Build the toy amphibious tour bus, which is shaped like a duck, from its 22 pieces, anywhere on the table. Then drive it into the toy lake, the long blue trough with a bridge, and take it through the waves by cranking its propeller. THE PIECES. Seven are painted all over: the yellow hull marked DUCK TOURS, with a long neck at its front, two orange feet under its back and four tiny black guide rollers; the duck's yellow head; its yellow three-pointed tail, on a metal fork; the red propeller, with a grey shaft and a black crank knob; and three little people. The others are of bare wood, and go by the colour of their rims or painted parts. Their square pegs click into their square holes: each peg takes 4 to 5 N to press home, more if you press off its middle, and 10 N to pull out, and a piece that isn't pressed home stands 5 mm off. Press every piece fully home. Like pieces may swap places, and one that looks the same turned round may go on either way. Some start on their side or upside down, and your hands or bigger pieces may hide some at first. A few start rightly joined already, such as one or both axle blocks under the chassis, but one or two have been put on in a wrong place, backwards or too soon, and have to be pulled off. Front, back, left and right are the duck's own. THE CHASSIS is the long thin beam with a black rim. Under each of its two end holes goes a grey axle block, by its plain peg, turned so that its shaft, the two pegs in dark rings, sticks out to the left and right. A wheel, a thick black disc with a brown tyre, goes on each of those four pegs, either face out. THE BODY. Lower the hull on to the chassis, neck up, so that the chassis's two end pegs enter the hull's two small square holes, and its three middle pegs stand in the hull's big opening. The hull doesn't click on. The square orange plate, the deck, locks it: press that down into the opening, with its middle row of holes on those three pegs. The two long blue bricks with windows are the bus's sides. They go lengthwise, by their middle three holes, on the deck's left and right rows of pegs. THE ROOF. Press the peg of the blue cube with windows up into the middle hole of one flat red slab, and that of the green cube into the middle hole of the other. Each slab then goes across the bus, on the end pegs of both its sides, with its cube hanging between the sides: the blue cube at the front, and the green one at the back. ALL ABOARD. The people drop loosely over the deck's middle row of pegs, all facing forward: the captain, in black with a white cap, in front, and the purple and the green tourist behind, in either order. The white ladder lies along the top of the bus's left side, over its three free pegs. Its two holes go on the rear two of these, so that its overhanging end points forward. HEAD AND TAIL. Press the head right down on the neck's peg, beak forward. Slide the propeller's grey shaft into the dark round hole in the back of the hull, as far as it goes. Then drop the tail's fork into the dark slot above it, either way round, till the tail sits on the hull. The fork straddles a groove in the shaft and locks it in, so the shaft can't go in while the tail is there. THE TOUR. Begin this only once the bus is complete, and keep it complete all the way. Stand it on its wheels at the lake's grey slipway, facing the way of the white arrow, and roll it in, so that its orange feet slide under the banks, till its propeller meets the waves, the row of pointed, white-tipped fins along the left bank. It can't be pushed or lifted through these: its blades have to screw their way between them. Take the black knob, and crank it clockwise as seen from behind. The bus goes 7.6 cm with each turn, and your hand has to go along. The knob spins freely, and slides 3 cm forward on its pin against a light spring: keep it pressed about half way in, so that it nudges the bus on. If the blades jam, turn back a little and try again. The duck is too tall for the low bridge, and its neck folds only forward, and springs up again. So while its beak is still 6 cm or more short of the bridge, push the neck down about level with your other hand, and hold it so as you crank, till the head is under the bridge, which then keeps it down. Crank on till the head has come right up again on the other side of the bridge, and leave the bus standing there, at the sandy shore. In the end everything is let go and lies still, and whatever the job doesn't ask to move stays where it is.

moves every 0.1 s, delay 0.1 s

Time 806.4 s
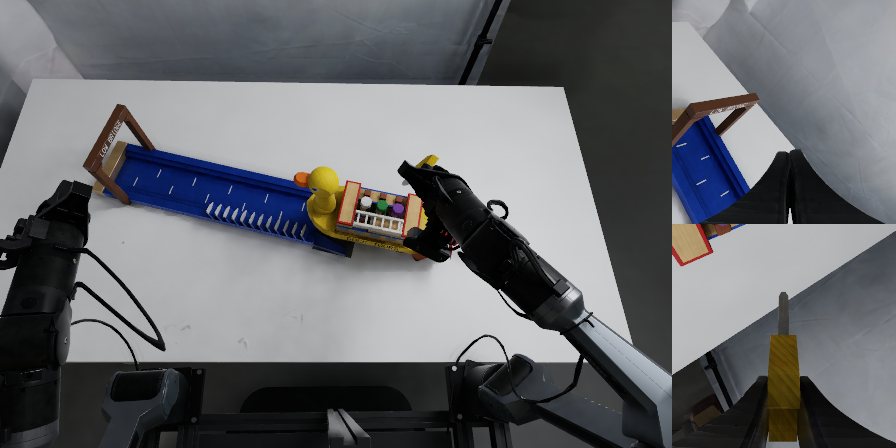C568 R540643332487560579416451523013 L413622316475531592561432540000

R506514497498496488490
R504506498499499493490
R504503499499500495490
R504502499499500496490
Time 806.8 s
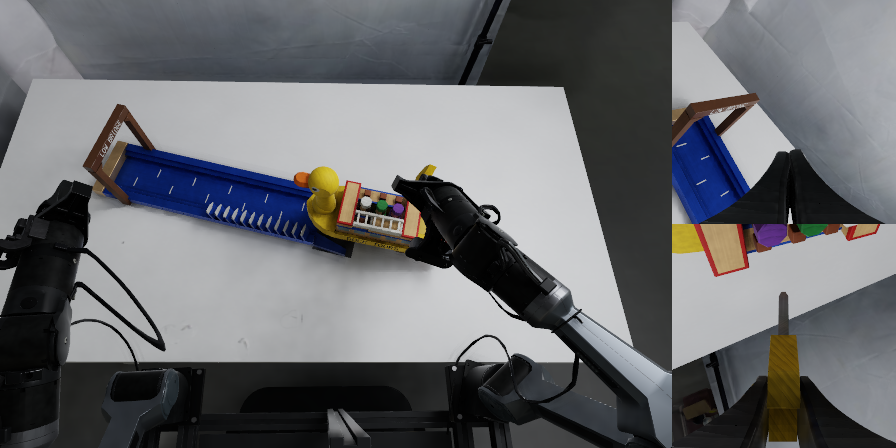C568 R541649331491564576408465519013 L413622316475531592561432540000

R504502500499501497490
R503502500
R503502499
R503502499
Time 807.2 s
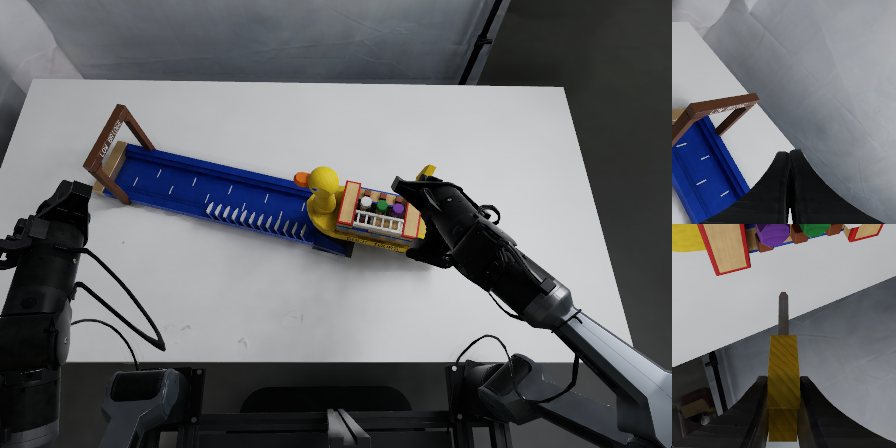C568 R541649331492564576408466518013 L413622316475531592561432540000

R503502500
R503502500
R503502500
R503502499
R503502499
R503502500
R503502500
R503502499
R503501499
R503502499
R504502500
R503502500
R503501499
R503501499
R503501500
R503501500
R503501500
R503501499
R503502499
R502501500
R502500500
R502500500
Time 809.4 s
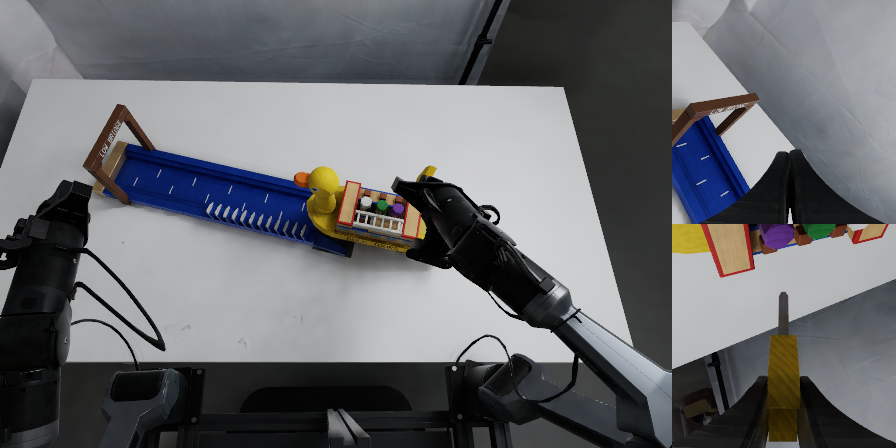C568 R541650331493565576407467519014 L413622316475531592561432540000

R502500500
R506504499499501495490
R510508498497501492490
R516514495494500488490
R520519492491500485490
R523523489489499482490
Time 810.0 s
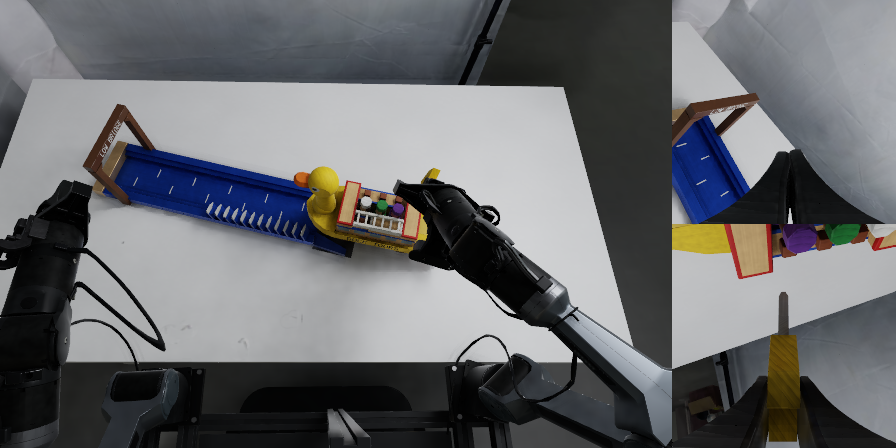C568 R544652330498567574405475520014 L413622316475531592561432540000

R525526487487500482490
R521530489489500485490
R516531492492500489490
R511525495495500493490
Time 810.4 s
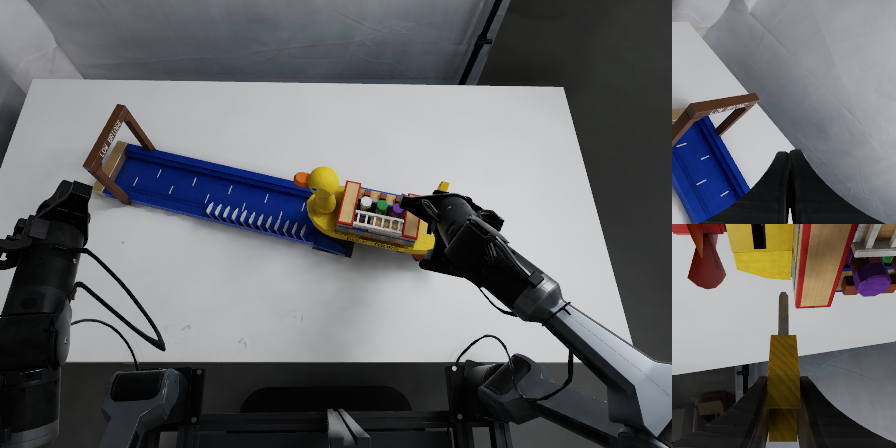C568 R550659327509575566402493520014 L413622316475531592561432540000

R507520498497500496490
R503516501
R501515501
R501514501
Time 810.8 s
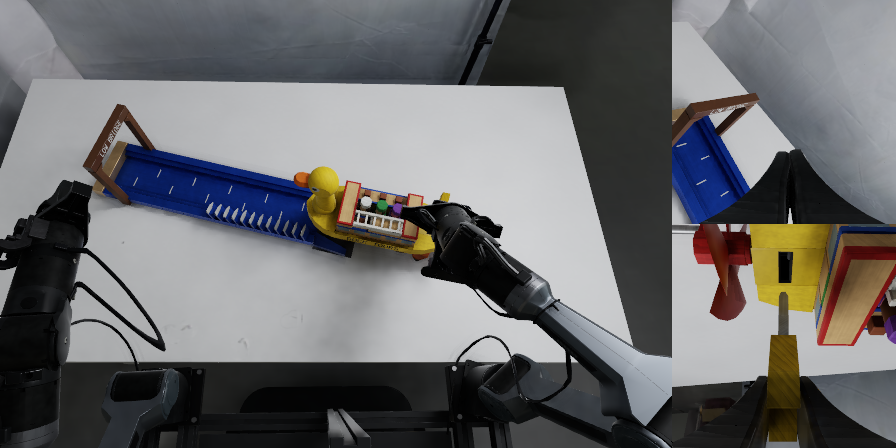C568 R552666326512577563402499520014 L413622316475531592561432540000

R501512501
R501508501
R501507501
R501508500
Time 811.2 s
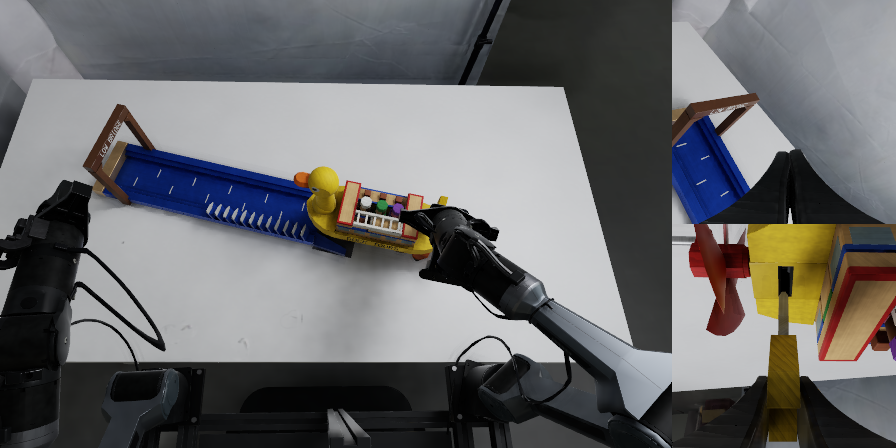C568 R552669326512577563402499520014 L413622316475531592561432540000

R501510500
R501509500
R501506500
R501504500
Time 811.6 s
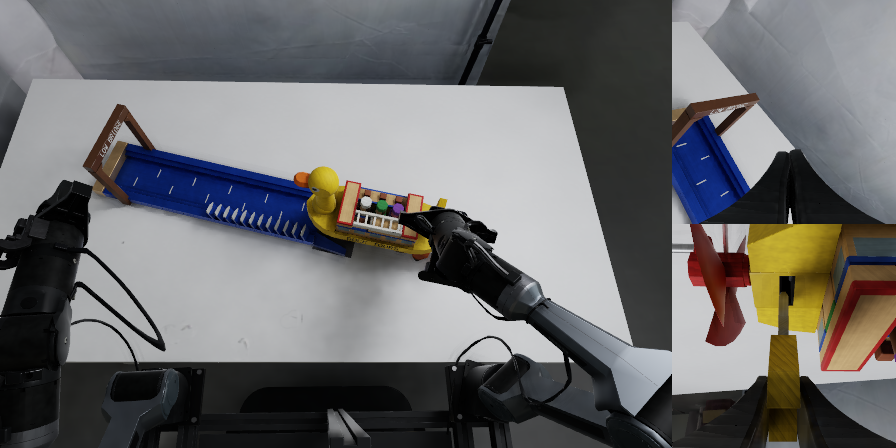C568 R552671326513577563402499521014 L413622316475531592561432540000

R501503500
R501502500
hold
hold
R501502501
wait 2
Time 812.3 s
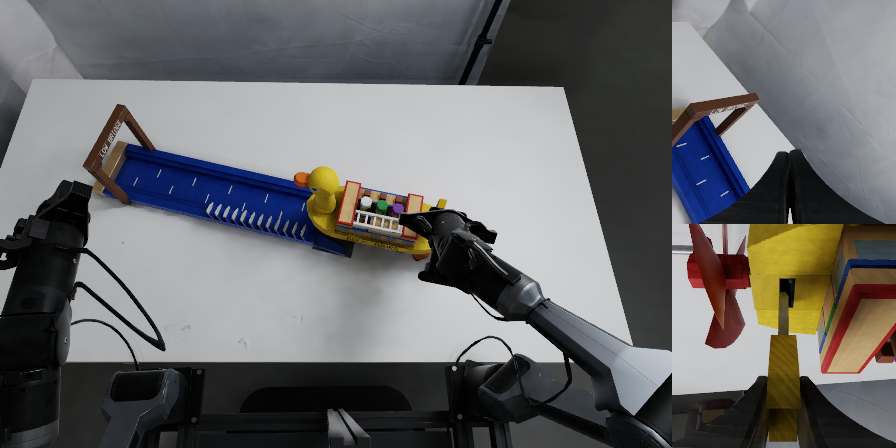C568 R552672326512576563402499521014 L413622316475531592561432540000

hold
hold
hold
hold
hold
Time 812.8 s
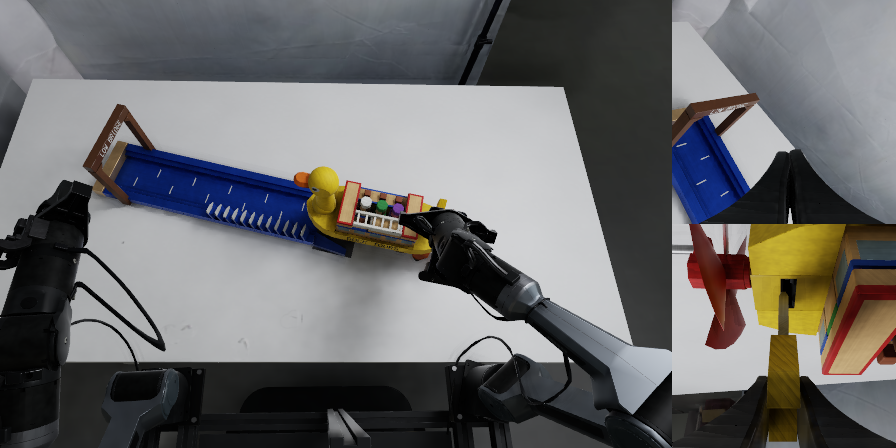C568 R552672326513576563402499520014 L413622316475531592561432540000

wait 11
R499497499
R498494499
R498495499
R498496499
R498499499
R498501499
R498501499
R499501498
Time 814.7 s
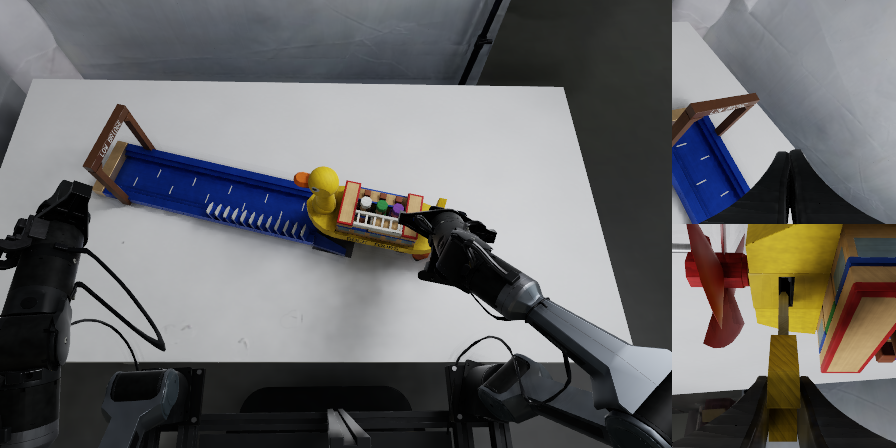C568 R552672326512576563402499521014 L413622316475531592561432540000

hold
hold
hold
hold
hold
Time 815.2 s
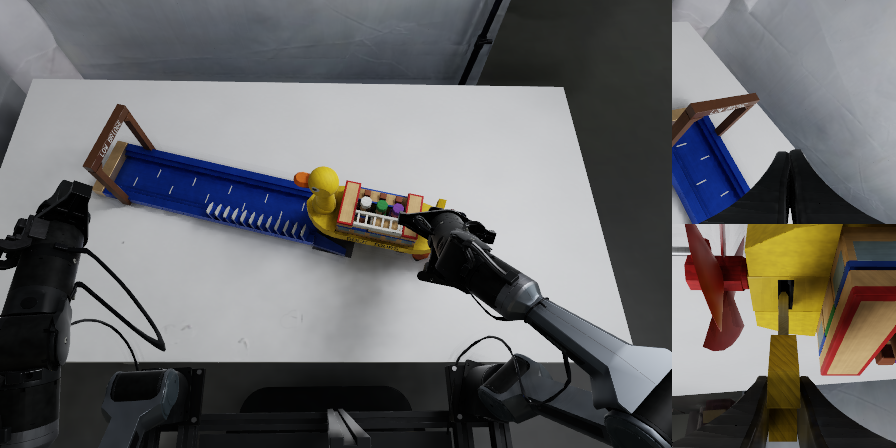C568 R552672326512576563402499521014 L413622316475531592561432540000

hold
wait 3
R501499500
R502499500499502499490
R502500500
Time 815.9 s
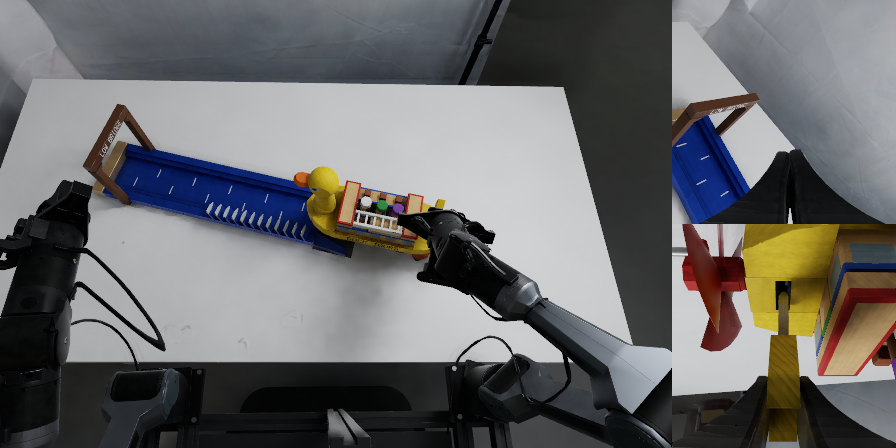C568 R552672326512576563402499520014 L413622316475531592561432540000

R501501500
R499502501
R499503501
R499506501
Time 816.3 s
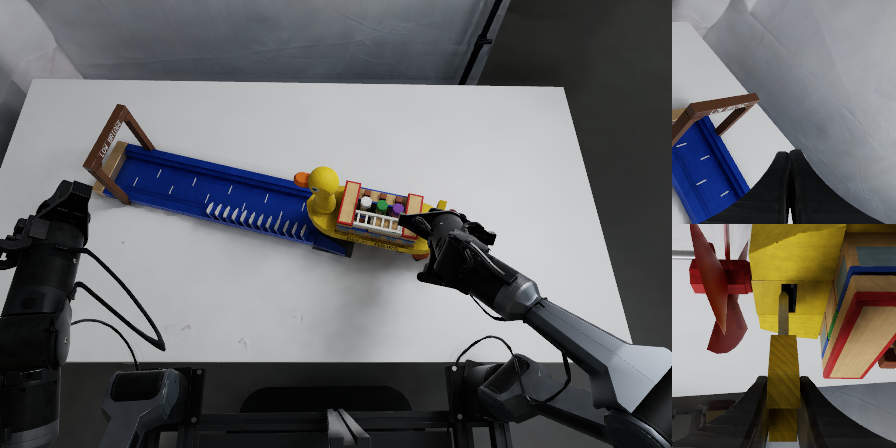C568 R552672325514577563402500522014 L413622316475531592561432540000

R499508501
R499509501
R498509502
R498512501
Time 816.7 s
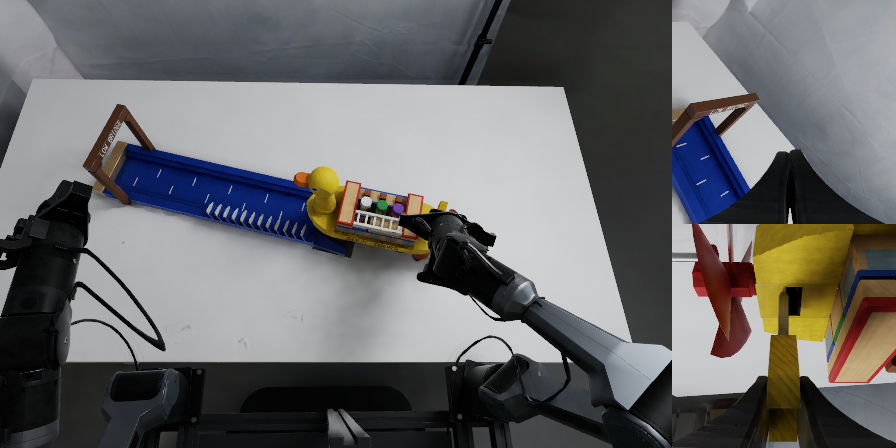C568 R553673326515576563403500523014 L413622316475531592561432540000

R498514500
R498517499
R498519498
R498520497497499501490
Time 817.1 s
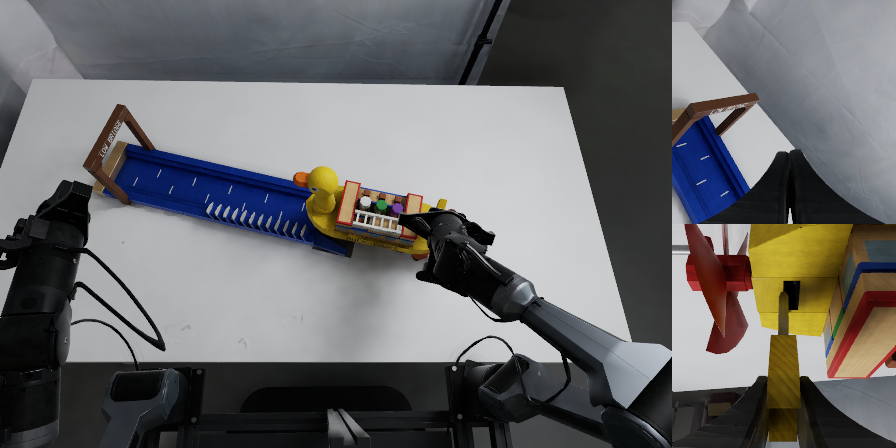C568 R552673327514574566403499522014 L413622316475531592561432540000

R499521496496500500490
R499523495496500500490
R499525493495500500490
R501526492494500500490
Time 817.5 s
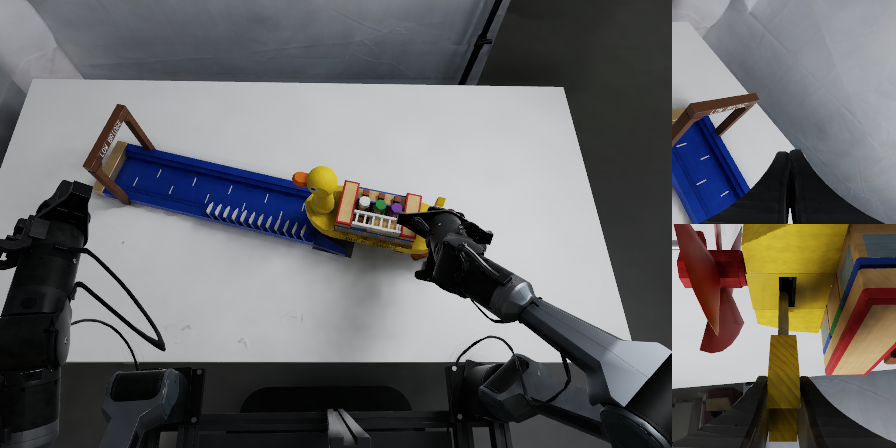C568 R552674328513573568402497522014 L413622316475531592561432540000

R500500500500500500490
hold
R500504499
R500505499
R500505499
R500506499
R499506499
R499505499
R500505499
R500506499
R499506499
R499506499
R500505499
R500505499
R500506499
R499506499
R499505499
R499503498
R499501497496500500490
R498497495494499500490
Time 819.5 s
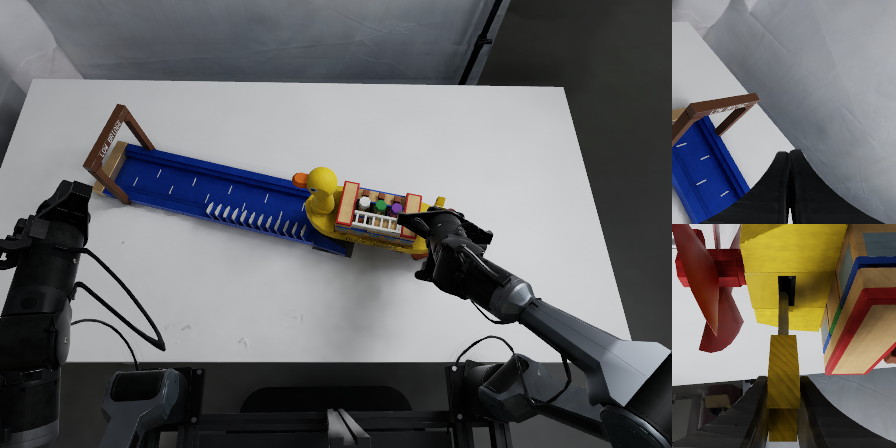C568 R552674328513572568402498521014 L413622316475531592561432540000

R497494494492499500490
R498493494494499501490
R499493496496500501490
R500494498
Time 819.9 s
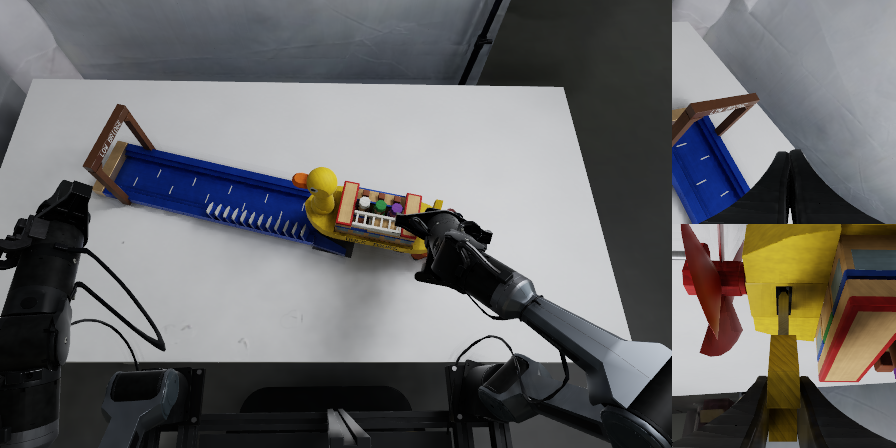C568 R551673326512577563402500520014 L413622316475531592561432540000

R500494500
R500495501
R500495501
R500495501
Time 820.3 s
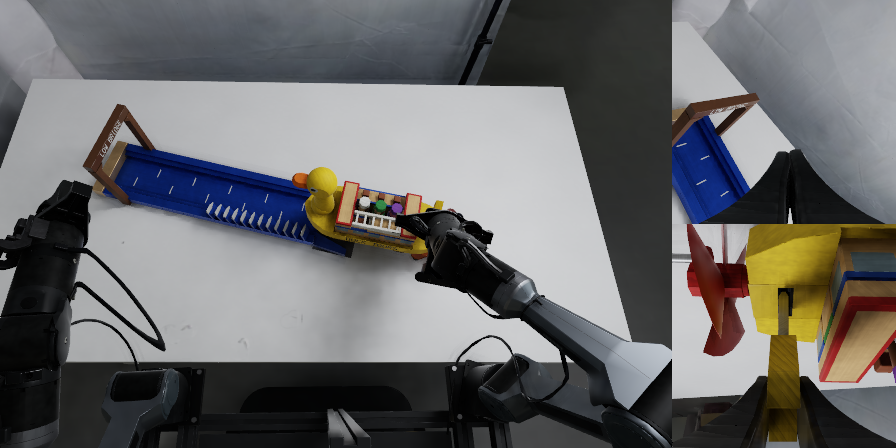C568 R551673325513578562402500520014 L413622316475531592561432540000

R500495501
R500495501
R500495501
R500495501
R500497501
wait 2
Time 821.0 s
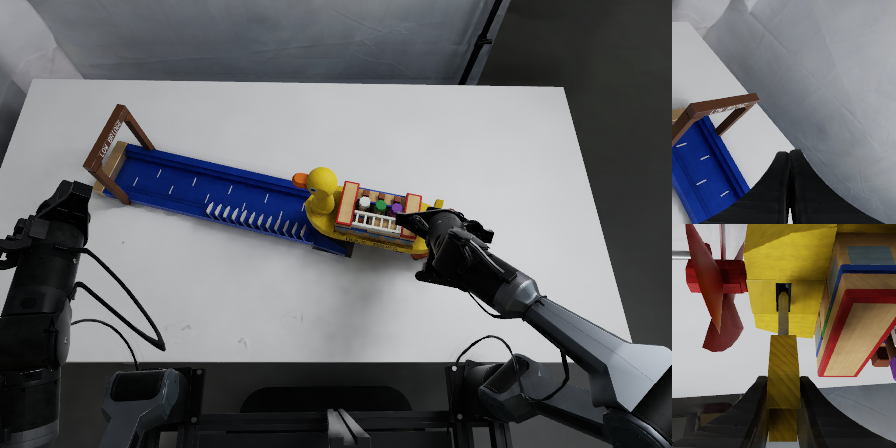C568 R551672326512577562402499520014 L413622316475531592561432540000

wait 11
R501497500
R501494501
R501497501501500500490
R501501500
R501504500
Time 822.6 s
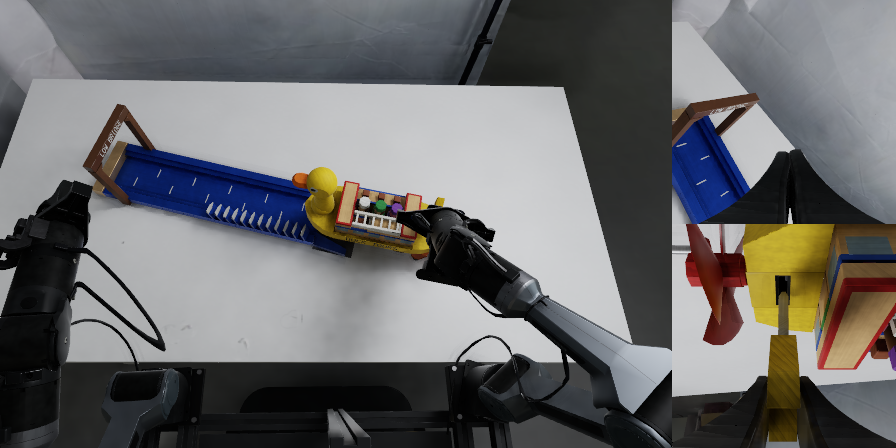C568 R551671326512577562402499520014 L413622316475531592561432540000

R501506500
R501505500
R501505500
R500504500
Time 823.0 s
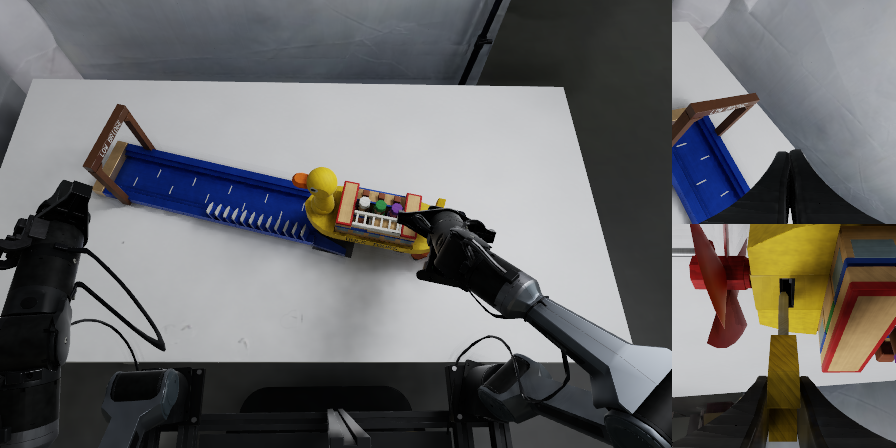C568 R551671326513577562402499521014 L413622316475531592561432540000

R500503500
R499503501
R499503501
R499503501
R499503501
R498503501
R499502500
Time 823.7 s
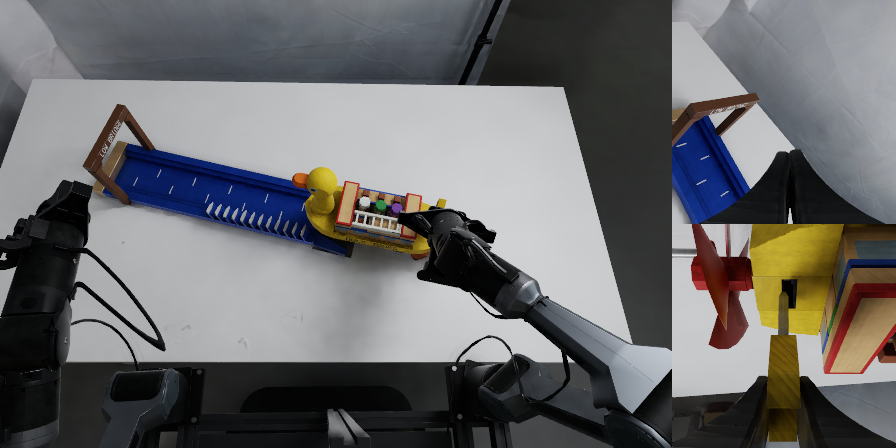C568 R552671326513577562402499521014 L413622316475531592561432540000

R499502500
R499502500
hold
R499502500
R499502500
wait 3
R498501500500499500490
R497501500
R497501500
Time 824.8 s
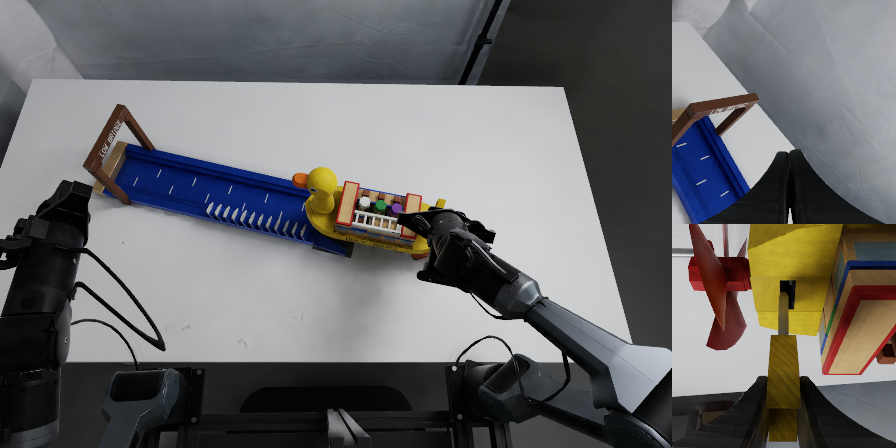C568 R551672326512577563402499521014 L413622316475531592561432540000

R498501500
R498503500
R498504500
R498505500
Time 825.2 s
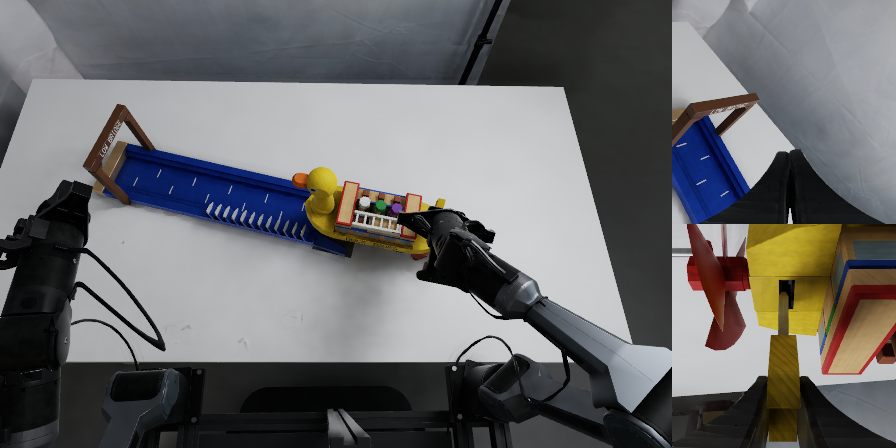C568 R551672326512577563402499521014 L413622316475531592561432540000

R498506500
R498506500
R498505500
R499503500
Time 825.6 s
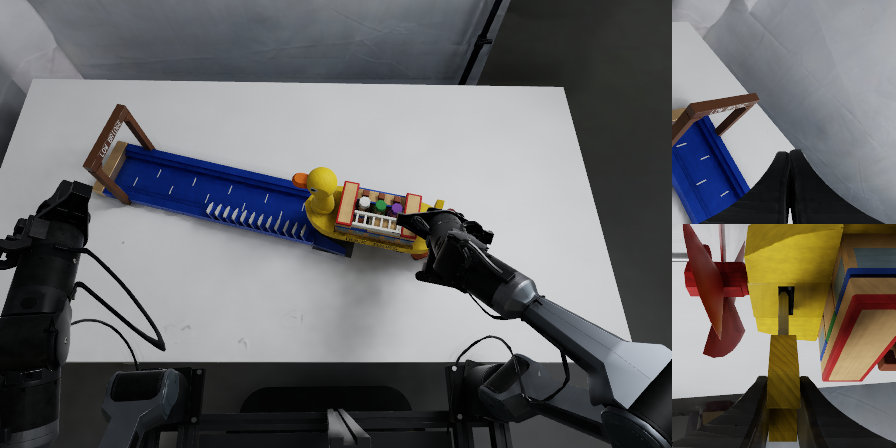C568 R551673326512577563402499521014 L413622316475531592561432540000

R499502500
R499502497
R499501495
R497501498
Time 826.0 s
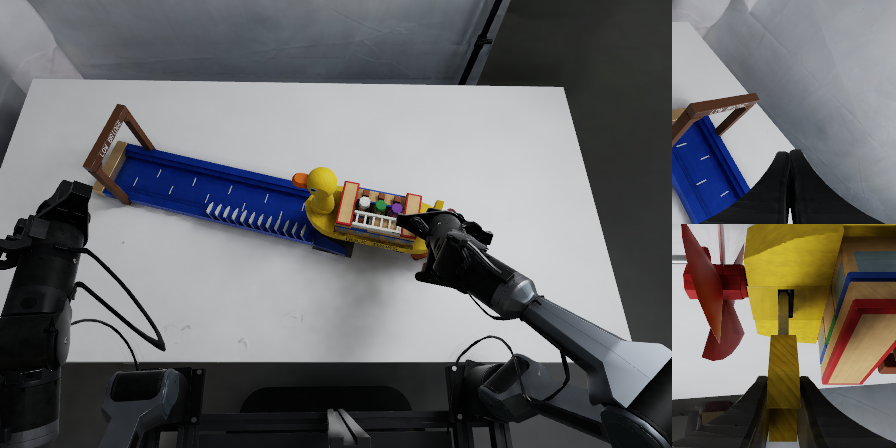C568 R551674326512577563402499521014 L413622316475531592561432540000

R495500501
R498500503
R501499505
R502499505
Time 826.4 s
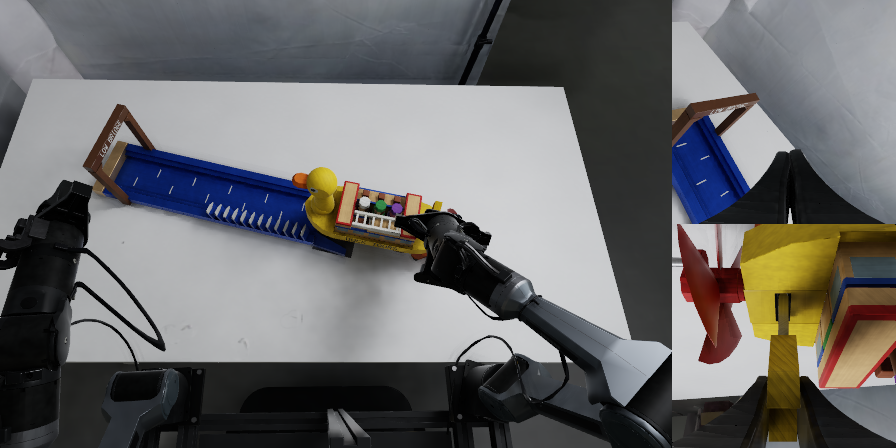C568 R551674326512577563402499520014 L413622316475531592561432540000

R503499502
R503498498
R503499498
R500499496
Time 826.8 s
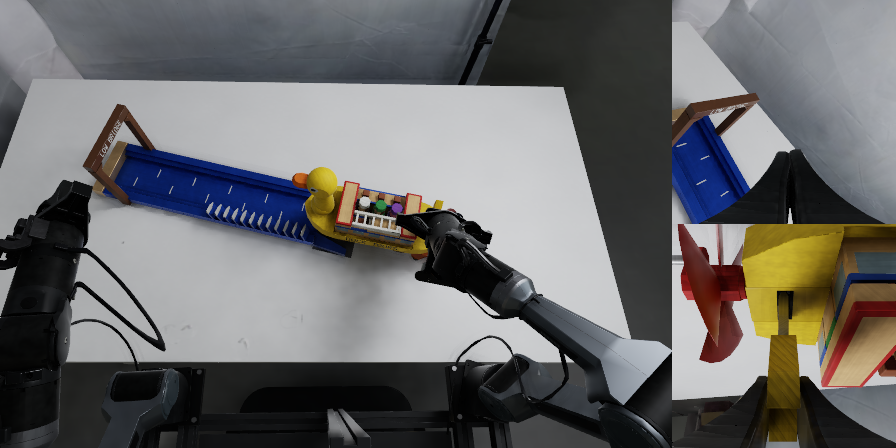C568 R551674326512577563402499520014 L413622316475531592561432540000

R498499494
R498499494
R499498498
R501498501
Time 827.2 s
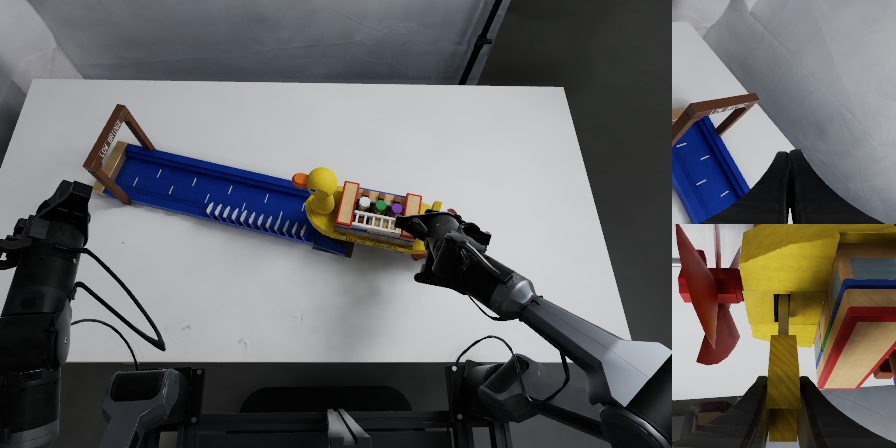C568 R551675326511577563402499519014 L413622316475531592561432540000

R501501501
R501504501
R501506500
R501509500
R500510500
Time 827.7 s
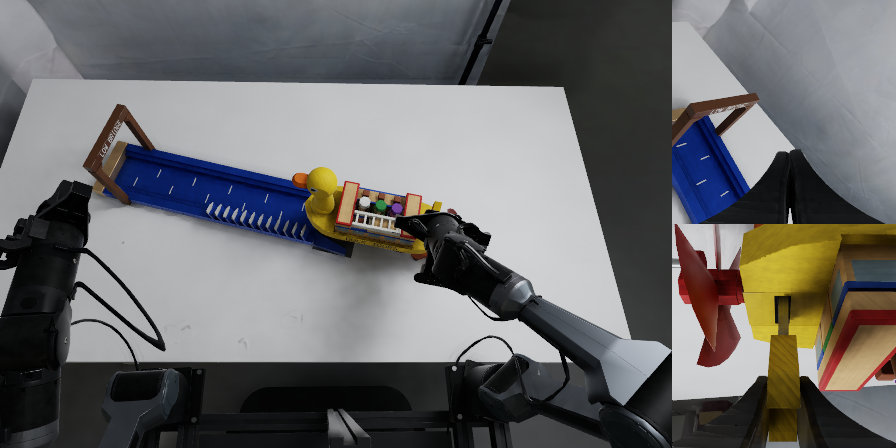C568 R551675326512577563402499520014 L413622316475531592561432540000

R500510500
R500509500
R500510500
R500509500
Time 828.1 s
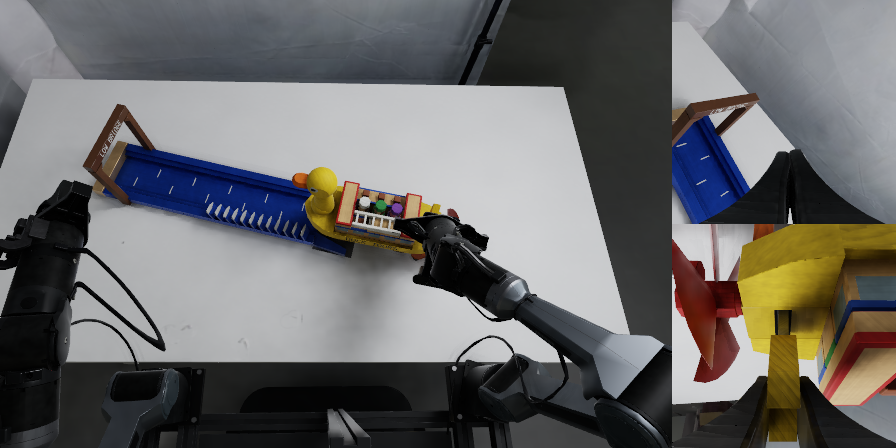C568 R551678326512577563402499520014 L413622316475531592561432540000

R500510499
R500510499
R500508499
R500505499
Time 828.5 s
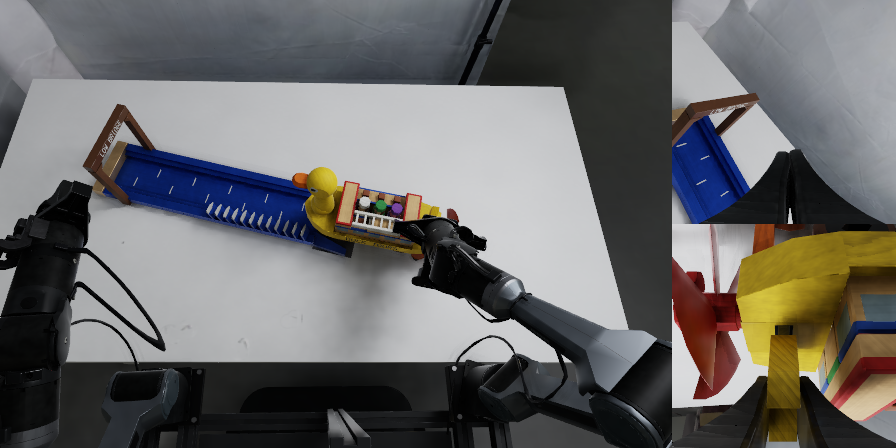C568 R551681326512576563402499520014 L413622316475531592561432540000

R501503499
R501502499
R501502499
R501502499
R501502499
R501502499
R500502499
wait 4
R501500499
R500499500
hold
R500499500
R499499501500500500514
R499499500500500500510
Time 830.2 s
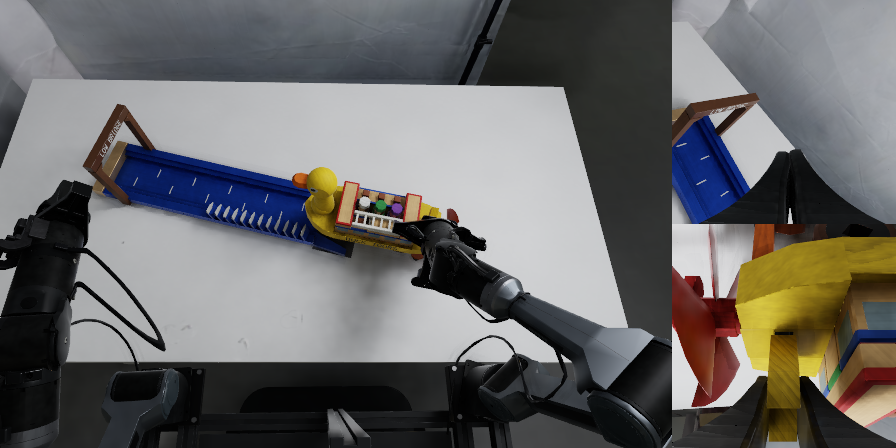C568 R551681326512577563402499520014 L413622316475531592561432540000

R499499500500500500507
R500498501
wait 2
R498493497
R496488493
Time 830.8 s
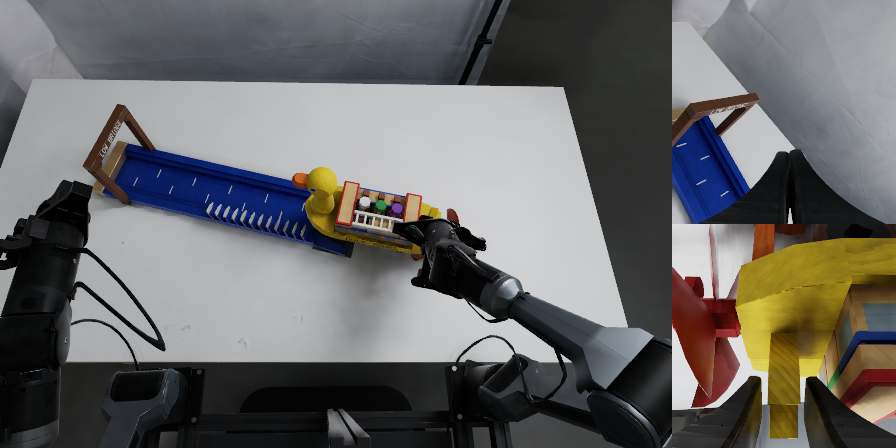C568 R551682326512577563402499520023 L413622316475531592561432540000

R496479487
R496472483501500501500
R497472483500503504500
R498476484499506506500
